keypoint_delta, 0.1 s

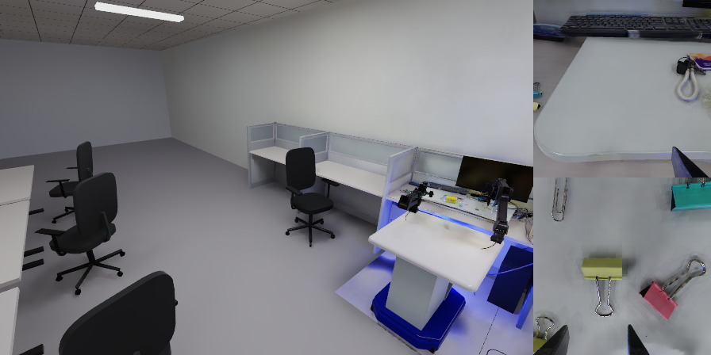R 2044 1048 2077, 3 99 10, 92 2 -40, 36. L 1564 1013 2293, 70 24 67, 70 -9 -71, 88. Camera 1150, 0 35 94, 100 0 0

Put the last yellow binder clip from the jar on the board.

R479456472482498537553494494 L500500500
